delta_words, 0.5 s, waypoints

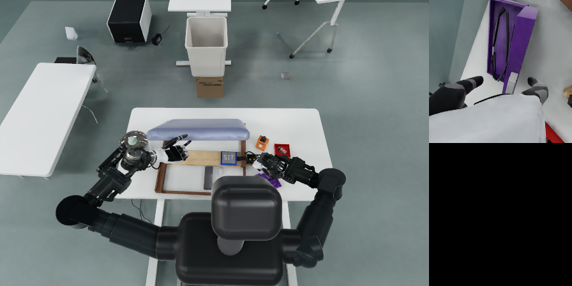R 245 1164 495, 50 79 -35, -42 58 70, 59, tips 9 145 168, 8 216 171, -6 152 121, -27 157 118, -48 161 114. L -128 867 530, 64 -25 73, 17 97 19, 61, tips 38 115 191, 41 188 195, 43 128 145, 61 132 143, 79 133 137. Camera 1241, -1 86 50, 100 1 0

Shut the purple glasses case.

R right 12 up 13 near 26 tipaway 0 open 6t500501500i500500500l500500500 L right 0 tipaway 0 open 4t500501500i500500500
